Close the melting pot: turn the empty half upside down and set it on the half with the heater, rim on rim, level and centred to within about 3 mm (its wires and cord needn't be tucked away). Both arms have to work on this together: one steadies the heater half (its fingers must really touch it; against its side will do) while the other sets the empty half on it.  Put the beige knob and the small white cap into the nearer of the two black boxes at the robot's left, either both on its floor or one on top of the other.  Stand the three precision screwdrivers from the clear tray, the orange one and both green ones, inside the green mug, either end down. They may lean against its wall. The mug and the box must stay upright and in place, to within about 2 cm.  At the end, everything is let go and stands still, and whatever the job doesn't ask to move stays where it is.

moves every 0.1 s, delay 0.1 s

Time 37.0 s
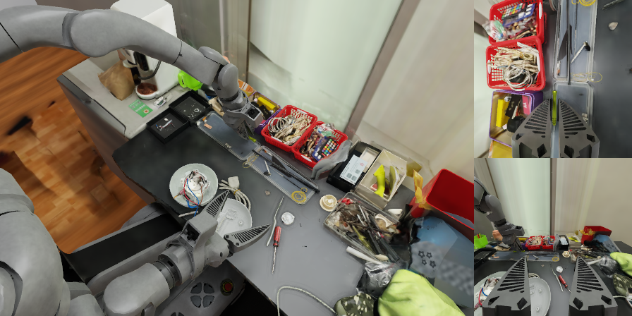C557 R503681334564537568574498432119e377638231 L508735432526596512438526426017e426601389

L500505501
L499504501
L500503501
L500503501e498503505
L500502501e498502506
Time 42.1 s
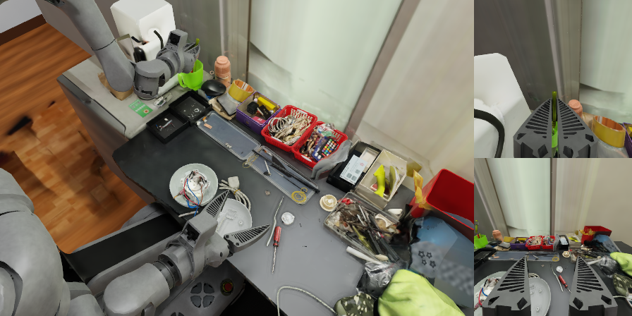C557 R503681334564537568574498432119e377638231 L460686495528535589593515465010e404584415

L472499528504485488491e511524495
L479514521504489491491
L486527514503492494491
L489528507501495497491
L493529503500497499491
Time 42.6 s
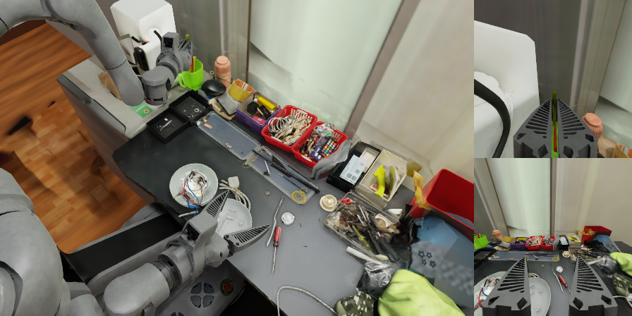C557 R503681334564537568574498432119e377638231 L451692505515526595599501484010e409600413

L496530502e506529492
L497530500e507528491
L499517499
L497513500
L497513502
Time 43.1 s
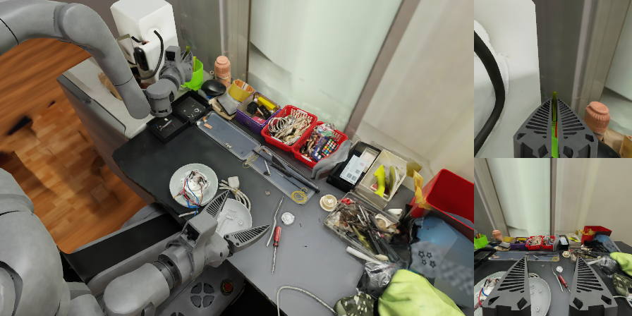C557 R503681334564537568574498432119e377638231 L450703505514527595599501485010e411610411

L497514501
L497513500
L498510500
L498508501
L498507501
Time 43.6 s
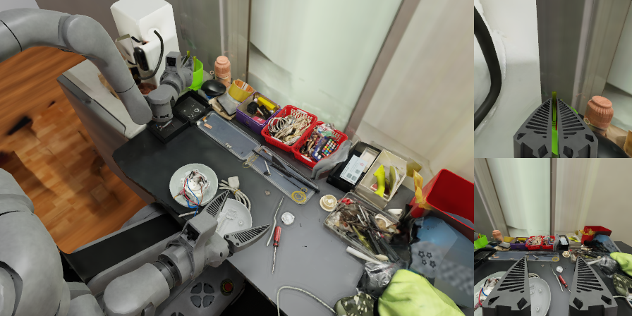C557 R503681334564537568574498432119e377638231 L450708505514526595599501485010e410616410

L498506501
L498506500
L498506500
L498505501
L498502501
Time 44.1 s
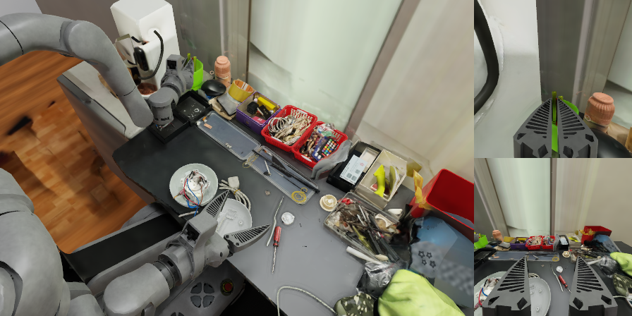C557 R503681334564537568574498432119e377638231 L450712505514526595599501485010e410619409

L498501501
L498500501
L498500501
L498500501
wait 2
L500500500500500499514
L500500500500500499508
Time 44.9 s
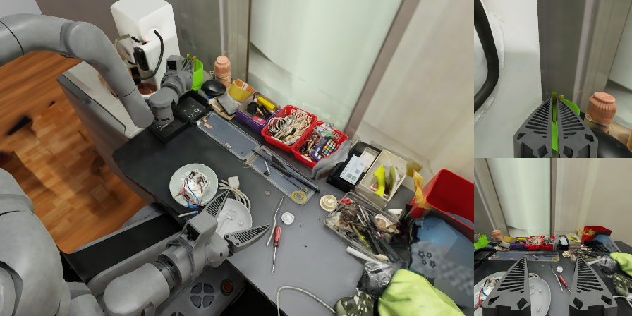C557 R503681334564537568574498432119e377638231 L450712505514526595599501485010e410619409

L499499500500500500507
hold
hold
hold
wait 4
R499504496504499507460 L499487497
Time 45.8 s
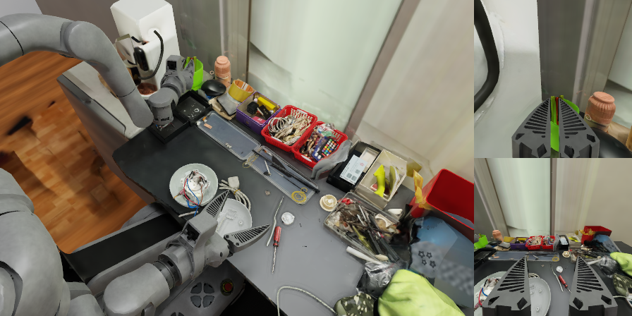C557 R503681334564537568574498432119e377639231 L450712505514526595599501485017e410616410

R498508492508498513460 L499474493
R499508490508498514460 L501467485494501498500
R499508491508498514460e513515498 L502468478487502496500
R499506494506499510463e514510490 L502473484488501496500
R497509494505497511486 L503476483489504494500
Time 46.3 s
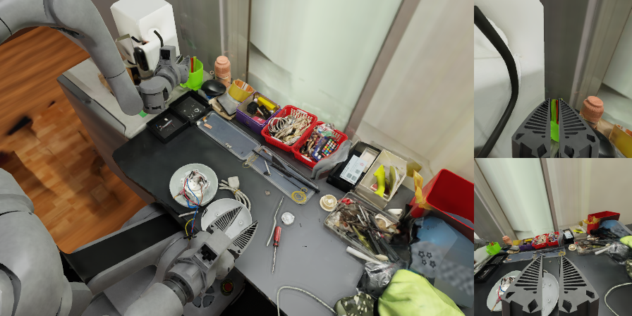C557 R502685330553540575574523436028e381646232 L448700498516538591599496485017e405598416

R497512492507496514500 L505480475487507491500e466453518
R498516493507496516500 L507483473488510488500e460465520
R499518494506495517500e538525488 L510487475491511486500
R500524497502492516500e551526483 L507492476492510485500
R501531498499490515500 L507493475492511485500
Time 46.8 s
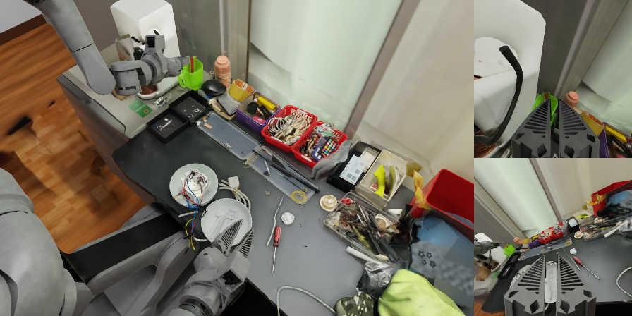C557 R501692326536544582569547444028e394654229 L452694486537548580593476472017e389584424

R502533503495489511500 L506493476492511486500e437507520
R505534506491488507500 L506494476492510487500e432512516
R505522506493491504500 L500499487494505492500
R504522508492491501500e545501491 L503498485494506491500
R504528509489489500500e550498490 L509495478493510488500
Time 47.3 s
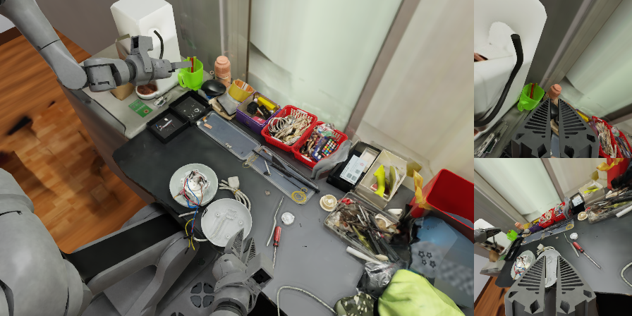C557 R502709327513558580570552451028e422662224 L456691474561546565578452461017e361588431

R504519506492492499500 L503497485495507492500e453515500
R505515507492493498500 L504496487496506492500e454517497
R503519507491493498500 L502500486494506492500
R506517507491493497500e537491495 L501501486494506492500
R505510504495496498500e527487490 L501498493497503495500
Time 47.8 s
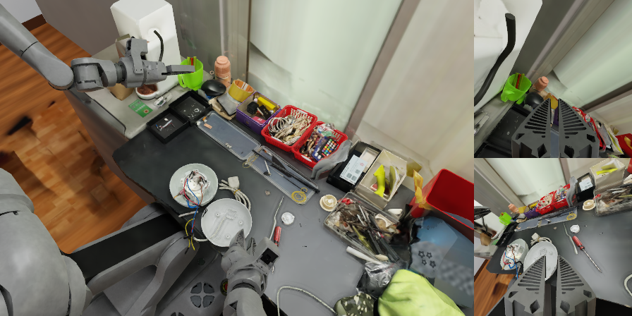C557 R503719331505570572578543454028e438662222 L459689466576540552563436456017e343593430

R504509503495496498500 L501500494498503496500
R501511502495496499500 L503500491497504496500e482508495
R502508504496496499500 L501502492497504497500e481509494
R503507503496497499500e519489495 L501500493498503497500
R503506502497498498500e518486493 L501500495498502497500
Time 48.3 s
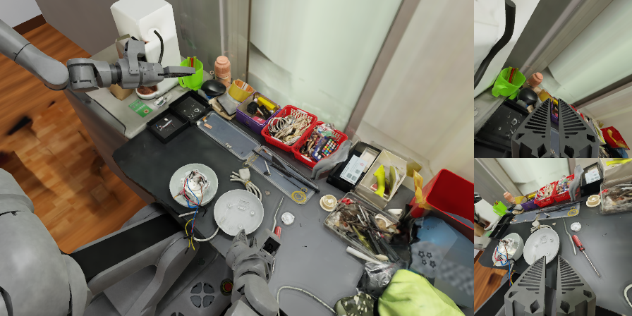C557 R504723332502574567581538456028e448659221 L459688462581537546557431456017e336596428

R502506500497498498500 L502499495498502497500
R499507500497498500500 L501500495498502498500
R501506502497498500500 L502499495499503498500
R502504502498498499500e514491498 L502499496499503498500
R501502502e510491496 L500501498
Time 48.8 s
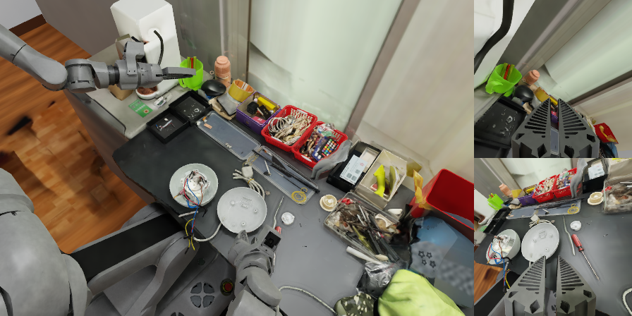C557 R505725333501577564583535457028e453656220 L460687460584535542553428455017e333597427

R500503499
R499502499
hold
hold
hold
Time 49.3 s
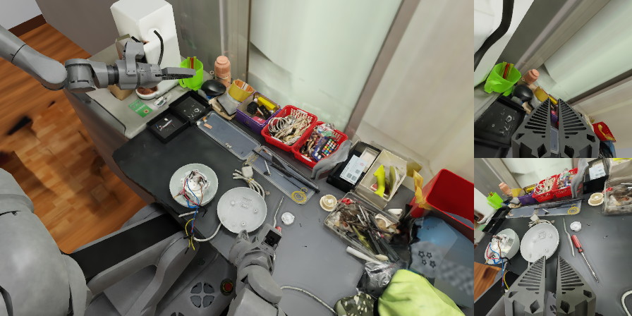C557 R505726333501577563584534457028e456654220 L460687460584534541552427455017e333597427

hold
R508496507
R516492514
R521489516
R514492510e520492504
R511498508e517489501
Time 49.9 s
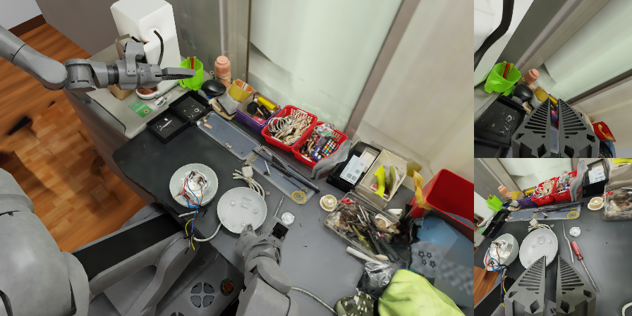C557 R509723338501577563583535457028e462654223 L460687460584535541552427455017e333597427

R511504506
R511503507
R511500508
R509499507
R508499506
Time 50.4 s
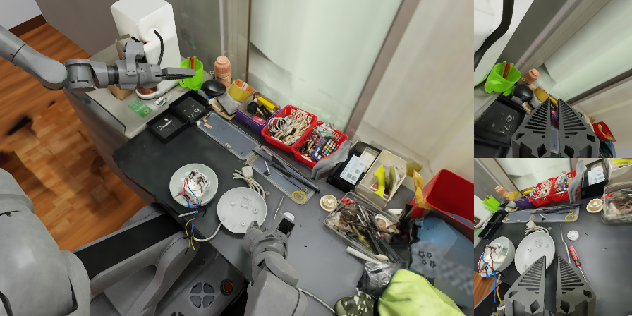C557 R513726340501578563583534457028e467652224 L460687460584535541552427455017e333597427

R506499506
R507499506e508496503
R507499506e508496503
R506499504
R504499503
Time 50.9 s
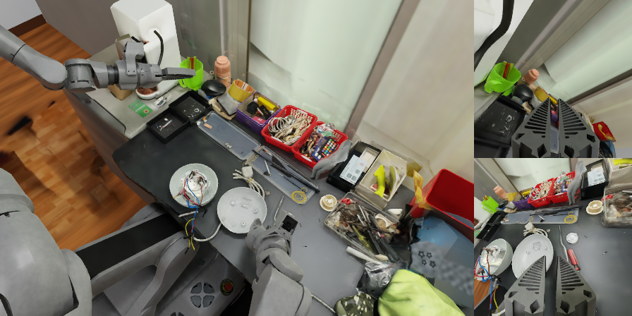C557 R515726342501578563583534457028e469651226 L460687460584535541552427455017e333597427

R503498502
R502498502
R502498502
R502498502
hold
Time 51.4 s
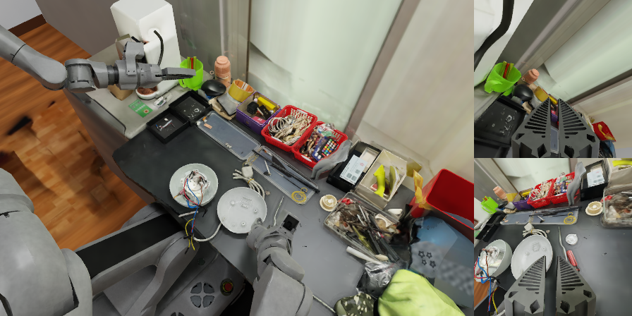C557 R516726343501578563583534457028e470651226 L460687460584535541552427455017e333597427

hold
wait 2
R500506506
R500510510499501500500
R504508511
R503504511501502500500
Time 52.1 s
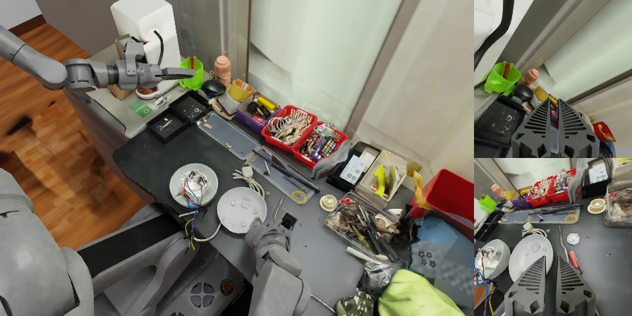C557 R515729345501578562583534456028e471652228 L460687460584535541552427455017e333597427

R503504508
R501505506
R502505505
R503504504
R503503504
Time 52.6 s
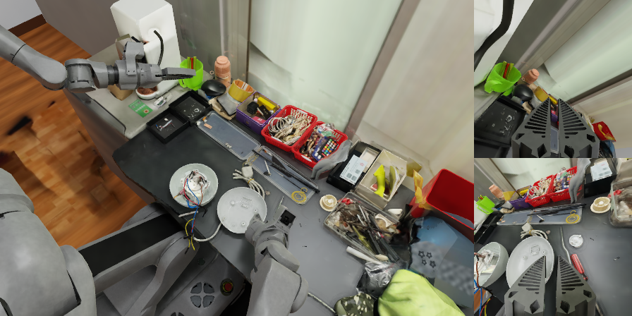C557 R515732348501578563583535456028e471655230 L460687460584535541552427455017e333597427

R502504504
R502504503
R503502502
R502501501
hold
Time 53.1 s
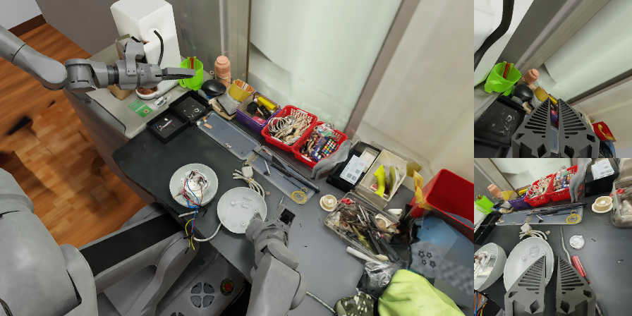C557 R516733350501577563583535456028e471655231 L460687460584535541552427455017e333597427

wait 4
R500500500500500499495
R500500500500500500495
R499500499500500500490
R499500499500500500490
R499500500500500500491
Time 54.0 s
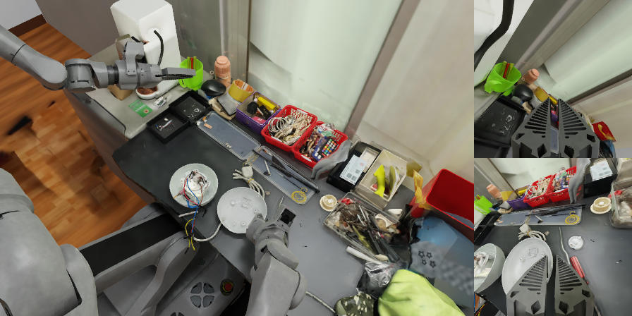C557 R516734350502578563583534455016e471656231 L460687460584535541552427455017e333597427

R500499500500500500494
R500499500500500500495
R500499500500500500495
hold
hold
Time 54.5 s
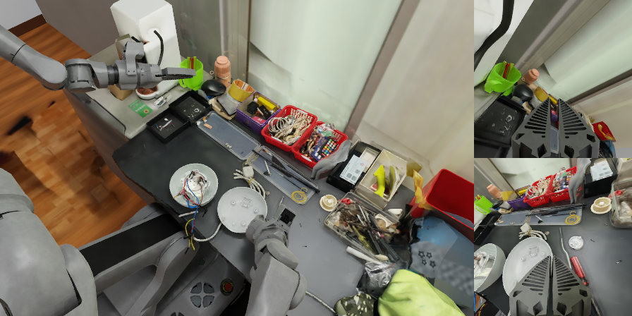C557 R516733350502577563583534455004e471655231 L460687460584535541552427455017e332597427

R500500500500500500505
R499501500
R499501500
R500500500
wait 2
R499485501501500502500 L503498492498503496540
R498470502503500503500 L505496484496506492540
R496465501504499503500 L505497481495508492540
R495481499502499503500 L502499489496505496540
R491486502506499507500 L504495484495507494540
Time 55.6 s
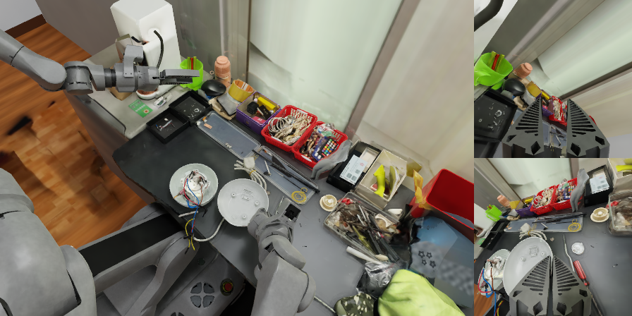C557 R516723351500575566582538457004e472654230 L462686454590529532541421455072e331599426

R489482506512499512500 L508489474494511489531
R490481507514500513500 L508490468493513488517
R492483506514501512500 L507493465493514490507
R496490504509501508500 L504497476495509495500
R497490503508501508500 L504496476496509495500
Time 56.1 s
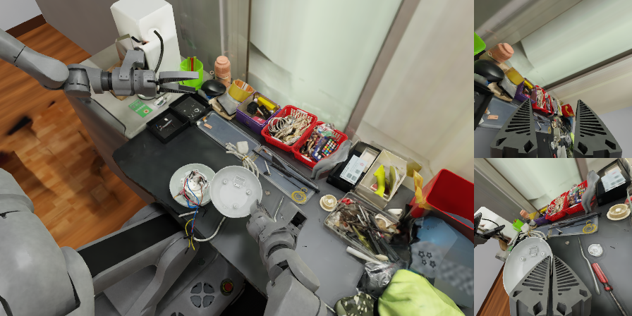C557 R510714354486559580573561468004e470654229 L465681441598515512519411459111e332600426

R494485506511500510500 L507490469495512492500
R495488505510500508500 L506494474495510495500
R497488505509500507500 L505495473495510496500
R494485507511500509500 L506489468495512494500
R496486507510501508500 L505492470496511495500
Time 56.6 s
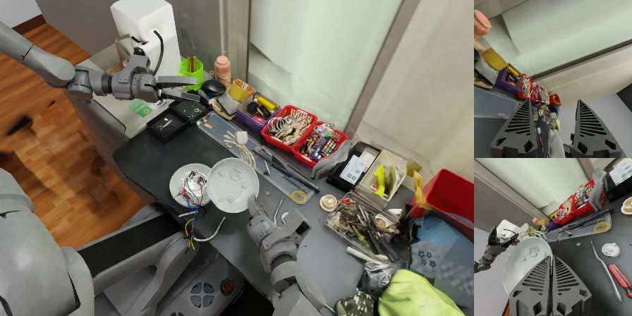C557 R507708356478542588562576479004e468656229 L468676428600505494502407464111e337601429

R497486506509501508500 L505492470496511495500
R494484507511500509500 L506489467496512494500
R495484507511500508500 L506491467496511495500
R496485507510500508500 L506491467496511496500
R494485508510500509500 L506489465496512496500
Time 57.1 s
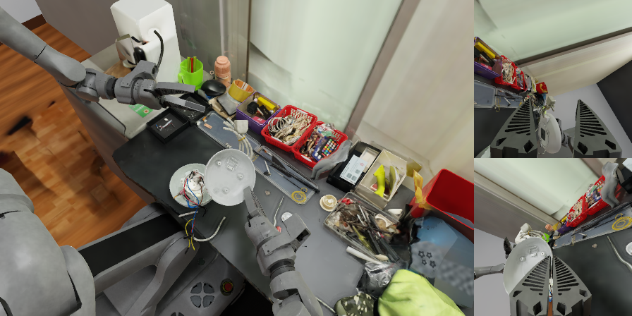C557 R503701358473523594549587493004e466660232 L471671412597494475486405472111e346602431

R494484508510501509500 L506488465497513496500
R493484508510501510500 L505488465497513496500
R490485509510500510500 L505488463497513496500
R491484509509500510500 L505489462497513496500e515508501
R487481511511500512500 L503494476498508498500e505508500
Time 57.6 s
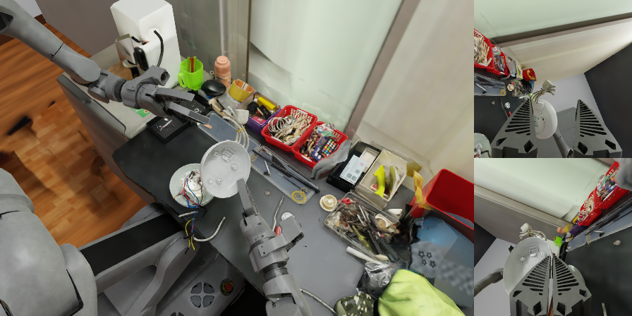C557 R498695362471504596534594507004e463665236 L474663396588484456474405482111e355603432

R482480513512500515500 L498503491
R481481513512500515500 L499503498
R483484512510500513500
R486487510508500511500 L500501498
R489488508507500509500 L500501498
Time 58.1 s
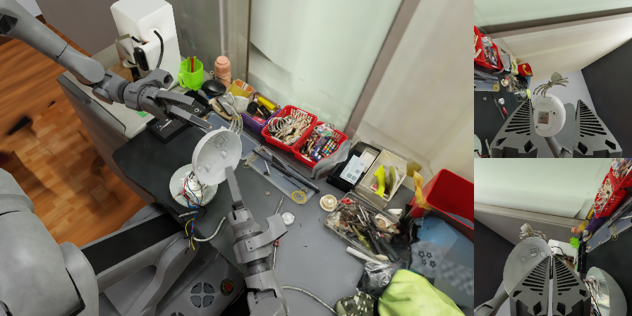C557 R490688367473481594512597523004e457671242 L474663392586483452472405484111e356604432

R491490507505500507500 Le493504499
R492492506504500506500 Le492505499
R493494505503500505500 L498503500
R494495504503500504500
R494496503502499503500
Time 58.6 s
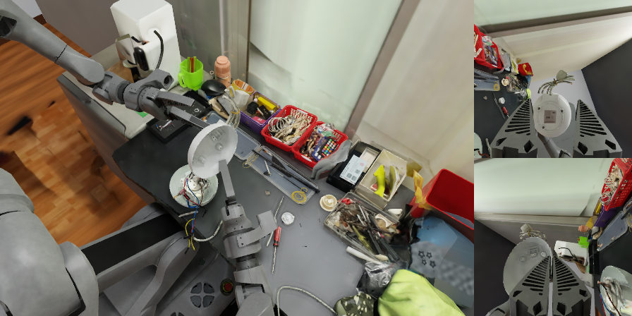C557 R486684370476471593502595530004e453674245 L474663392586483452473405484111e354605432

R495496503502499503500
R496495503503500503500e494505507
R496495503503500503500e493505507
R498496502
R500497501 Le495504499
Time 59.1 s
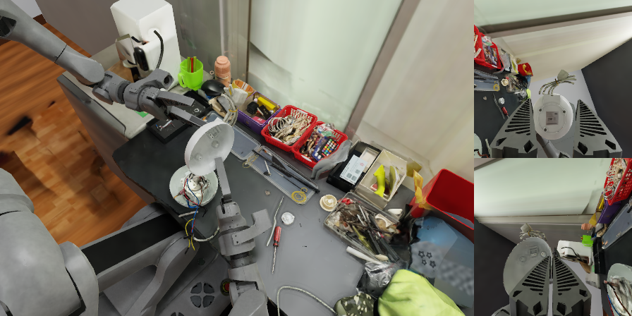C557 R483683371478467592497594533004e450675246 L474663392586483452473405484111e354606432

R501498500 Le495504499
L499503501
hold
hold
hold
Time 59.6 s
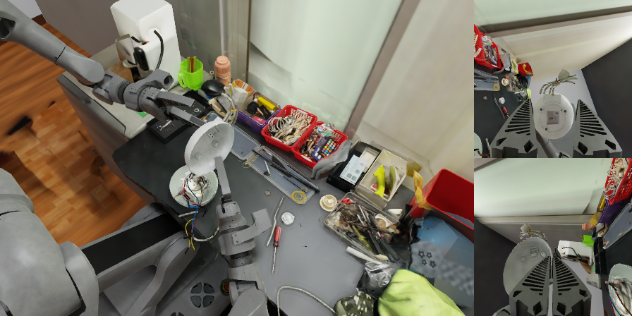C557 R483683371477467592497594533004e450675247 L474663392586483452473405484111e353606432

hold
L511500494500500500467
L519501488500500501467
L521501486499500501484
L518500488
L510500493
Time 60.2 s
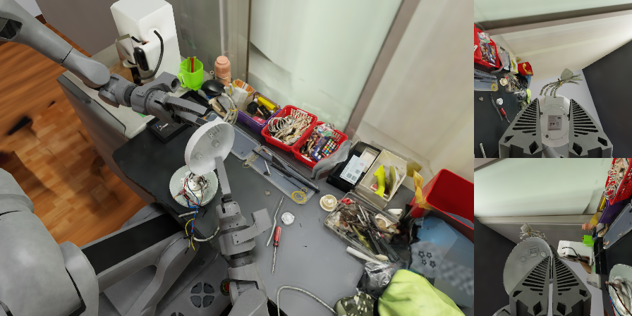C557 R483683371477467592497594533004e450675247 L480664388586484452474405485076e357607432

L508499494e501505500
L510498495e501504500
L508501494
L507500495
L507498497
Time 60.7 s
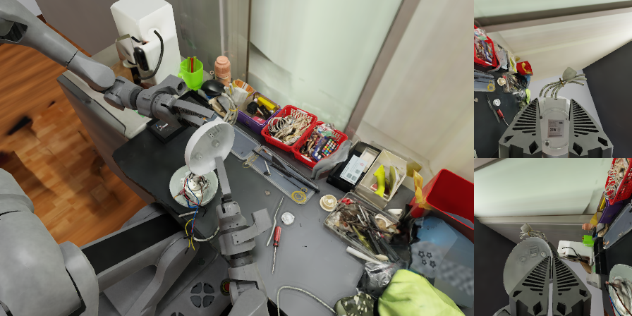C557 R483683371477467592497594533004e450675247 L484663385586484452474405485077e359609432

L506498497
L506498497
L506498497
L506498498
L505499499
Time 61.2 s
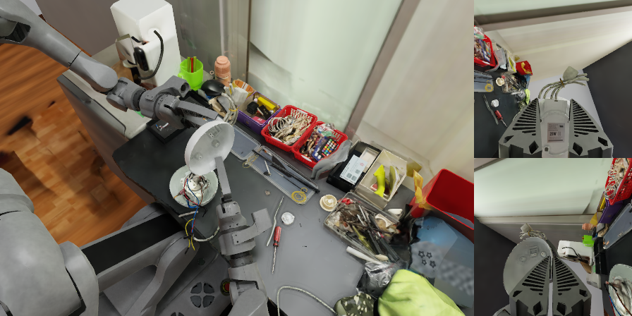C557 R483683371477467592497594533004e450675247 L486663384586484451474405485077e361609432

L503499500
L502499501
L502499501
L502499501
L501499501
hold
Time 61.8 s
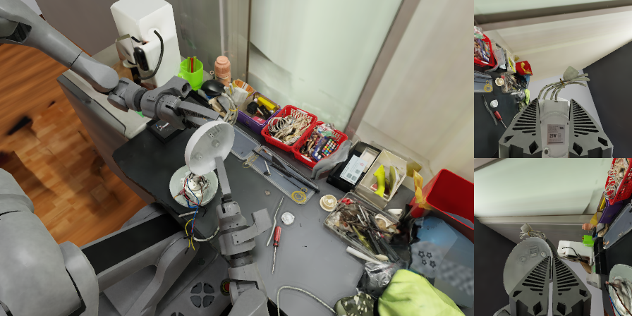C557 R483683371477467592497594533004e450675247 L487663384586484452474405485077e361609432

hold
L501500501500500500490
L500500501500500500490
L500500500500500500481
L500500500500500500481
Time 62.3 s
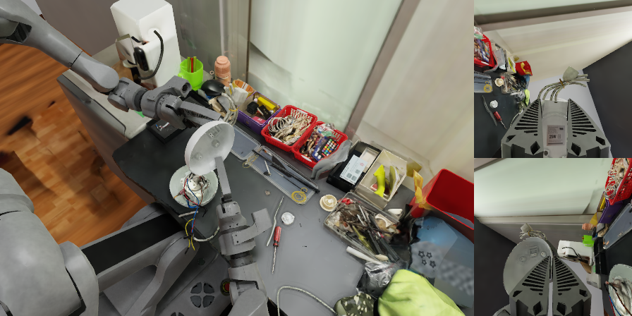C557 R483683371477467592497594533004e450675247 L487662384586483452473405485063e361609432

L500501500500500501481
L500501500500500501481
L500501500500500501490
L499501500500500500490
L499501500500500500490
